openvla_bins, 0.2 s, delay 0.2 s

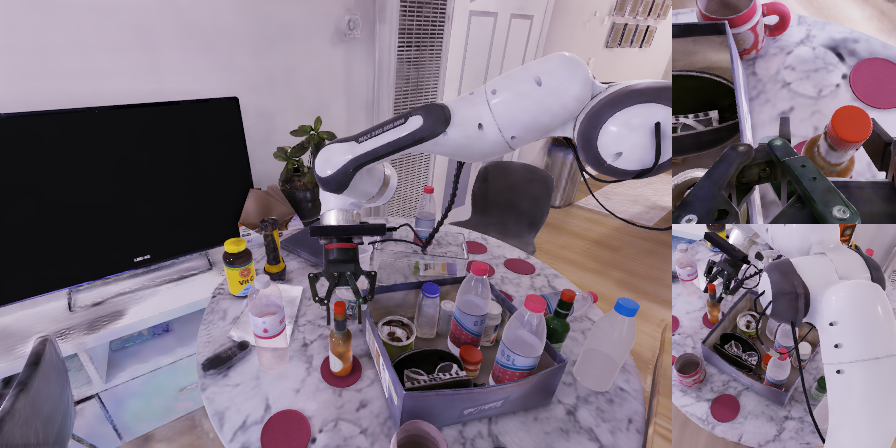R 16 189 631, 3 95 -33, -100 4 2, 56. Camera 600, -2 -89 -46

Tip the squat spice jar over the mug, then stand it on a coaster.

134 116 135 143 140 132 162
